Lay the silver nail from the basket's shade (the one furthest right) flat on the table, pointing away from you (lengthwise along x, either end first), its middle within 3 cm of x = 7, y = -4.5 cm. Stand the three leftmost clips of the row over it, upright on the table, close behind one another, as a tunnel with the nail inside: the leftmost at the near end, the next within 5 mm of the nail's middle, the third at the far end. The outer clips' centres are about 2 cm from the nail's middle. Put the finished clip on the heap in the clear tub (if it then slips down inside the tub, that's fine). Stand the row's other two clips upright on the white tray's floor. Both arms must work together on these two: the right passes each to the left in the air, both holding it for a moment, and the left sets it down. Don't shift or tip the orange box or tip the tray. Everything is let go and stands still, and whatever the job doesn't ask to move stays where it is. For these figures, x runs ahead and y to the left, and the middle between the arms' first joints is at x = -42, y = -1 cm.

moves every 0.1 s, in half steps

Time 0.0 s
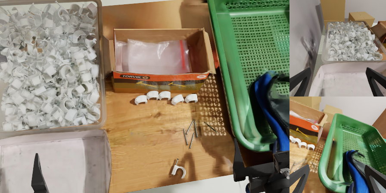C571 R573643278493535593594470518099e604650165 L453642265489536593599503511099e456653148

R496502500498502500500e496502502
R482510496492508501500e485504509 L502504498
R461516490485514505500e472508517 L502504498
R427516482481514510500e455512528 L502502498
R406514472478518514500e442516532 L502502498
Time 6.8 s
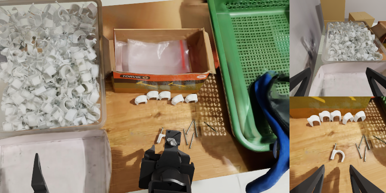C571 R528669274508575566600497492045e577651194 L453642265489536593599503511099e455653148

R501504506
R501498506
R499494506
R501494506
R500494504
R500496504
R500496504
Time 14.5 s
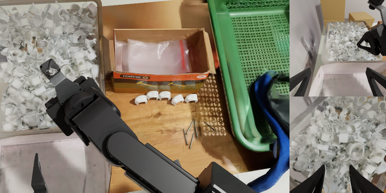C571 R473654300454574549573500568044e562618237 L453642265489536593599503511099e455653148

R507450487
R499450486506496505500
R495462487504496504500
R509482491502504502500e518496504
R525492495504510502500e524504500
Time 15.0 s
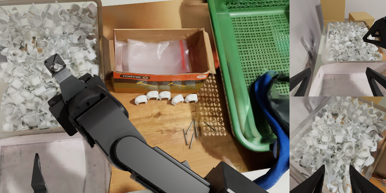C571 R477647300455573552576500565044e566618237 L453642265489536593599503511099e455653148

R547502491506514501500
R560506486506520503500
R553516477502518504500
R554516479502518504506
R558508484504522504506
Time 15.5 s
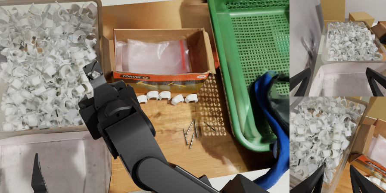C571 R493648300467569564587498548047e575624234 L453642265489536593599503511099e455653148

R562510484504522504500
R560518482502522504500
R562522484504522502500
R562524484504522502500
R536518486500512502500
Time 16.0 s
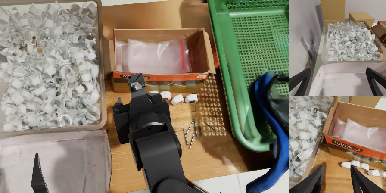C571 R510652298481567572596497528048e583630227 L453642265489536593599503511099e455653148

R535518488502512502500
R549518489504520504500
R566530485502524502500
R542528486500514500500
R535520488502512502500
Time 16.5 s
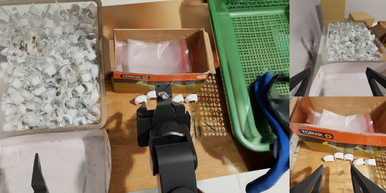C571 R522657298493564576599497512048e588634222 L453642265489536593599503511099e455653148

R549518491504520502500
R566528487502524500500
R542528486500514500500
R539526490502514500500e507520469
R547524493502518500500
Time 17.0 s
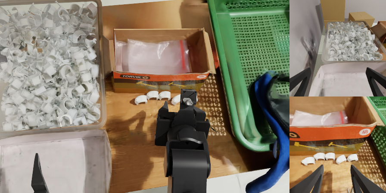C571 R536660298506561579600497495048e590637217 L453642265489536593599503511099e455653148

R552534487498520502500
R537528488500514500500
R535528496500512498500
R528532499498510498500
R524536500496508498500
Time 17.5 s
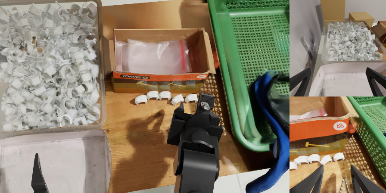C571 R544663298515558580599497484048e592639213 L453642265489536593599503511099e455653148

R516534498496506500500
R511532495496504500500
R509530493496504500500
R503526492
R499526494
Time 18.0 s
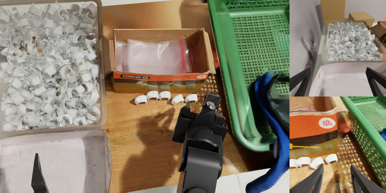C571 R548665299518557580598496480048e592640212 L453642265489536593599503511099e455653148

R496528496
R496530498
R493526493
R489522491
R485518488
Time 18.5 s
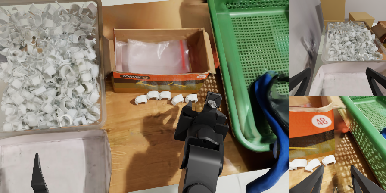C571 R550667300519557580598496479048e592640212 L453642265489536593599503511099e455653148

R485518488
R487518489
R487518489
R491514491
R494506497
hold
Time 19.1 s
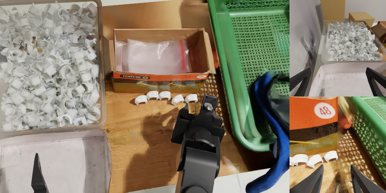C571 R548669299519559579598496480048e591641211 L453642265489536593599503511099e455653148

hold
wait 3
R502508504500498502500
R505514509502496502500
R511512507
R512516503500500502500
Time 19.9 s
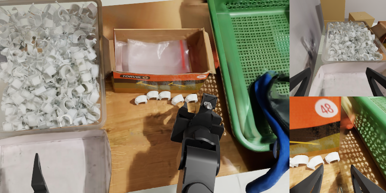C571 R548671300515558580598498483048e591641211 L453642265489536593599503511099e455653148

R508516505500498502500
R510514503
R509512507500500500500
R507508509
R509506509
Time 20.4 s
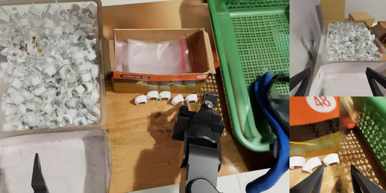C571 R549674302514558580599499484048e591641210 L453642265489536593599503511099e455653148

R505504509
R503500506
R501496506
R501494506
R501494506
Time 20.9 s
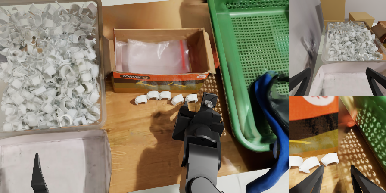C571 R549675302514559580599499484048e591641210 L453642265489536593599503511099e455653148

R501492506500500500481
R502492504500500500481
R502492504502500500488
R502496502
hold
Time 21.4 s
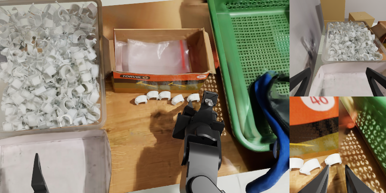C571 R549674303514559580599499484029e591641211 L453642265489536593599503511099e455653148

hold
R502498500500500500509
R502498500500500500509
R500498500500500500506
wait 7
R498500504502498500500
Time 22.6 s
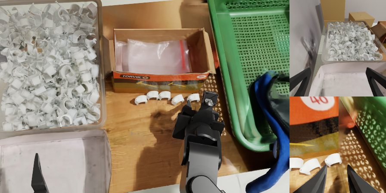C571 R549674303514559580599499484036e591641211 L453642265489536593599503511099e455653148

R495500506
R497502508502498500500
R499502512504498500500
R503508512504498500500
R503510510
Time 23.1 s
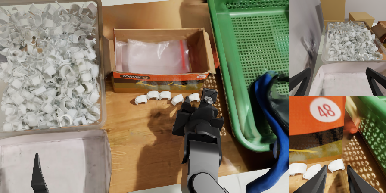C571 R548673305511555582599500487036e591641211 L453642265489536593599503511099e455653148

R503510506500498500500
R501508506
R504506504
R506508503
R504506500
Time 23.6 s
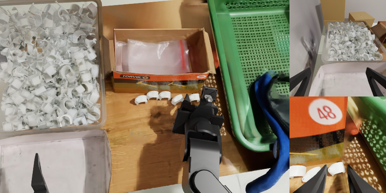C571 R548673307510555583599500488036e591641211 L453642265489536593599503511099e455653148

R504508498
R504508498
R504508498
R502506498
R502504498
R500504500502500500483
R500504500502500500483
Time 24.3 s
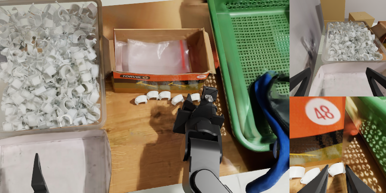C571 R548673307510554583599500488029e591641211 L453642265489536593599503511099e455653148

R500504498498500500490
R498502498500500500492
R498502498500500500492
R498502498500500500492
R499496492
R499490486498502498490
R495476471498506498490
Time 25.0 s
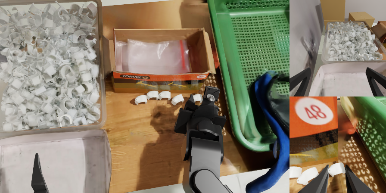C571 R550673306514556582599498484029e591641211 L453642265489536593599503511099e455653148

R484462460500506498490
R456458455
R440458456508498505490
R443470464505496507490
R436480461505494507490
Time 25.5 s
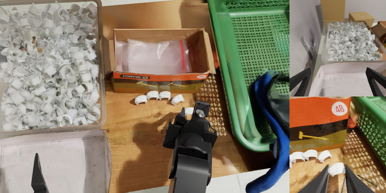C571 R543668296517556581598498481029e587643209 L453642265489536593599503511099e455653148

R438478461508498505490
R432484459503496506490
R426490456503494506490
R438492461506496505490
R443498464504496504490
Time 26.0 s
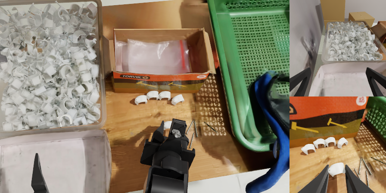C571 R530667287515554583598501482029e579645206 L453642265489536593599503511099e455653148

R453500471
R466502478
R472504481504500502490
R476506483
R480510484
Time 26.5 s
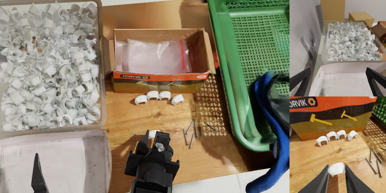C571 R522668282513552584598503482029e574647203 L453642265489536593599503511099e455653148

R485506490
R491502493
R487502491
R487502491
R483504488
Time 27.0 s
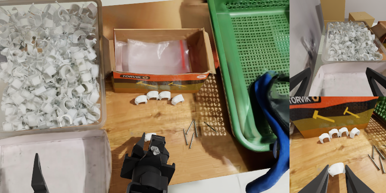C571 R520669281513552584598503482029e572647202 L453642265489536593599503511099e455653148

R487504491
R492502495
R496500498e503498506
R496498498e505498507
R496498500
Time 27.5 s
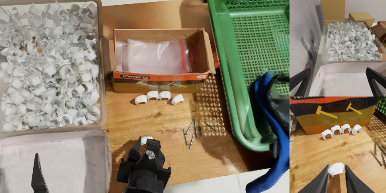C571 R518670279513553584598503483029e571647202 L453642265489536593599503511099e455653148

R502494504
R504496504
R502496504
R502496502
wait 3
R500508500500498500490
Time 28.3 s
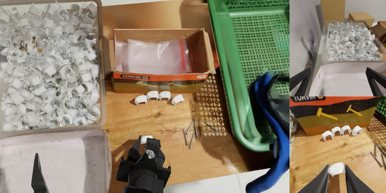C571 R518669280513552584598503483029e571647202 L453642265489536593599503511099e455653148

R502518500498498498490
R504526498494498497490
R506530499492498495490
R508524499494500495490
R508522499496500496490
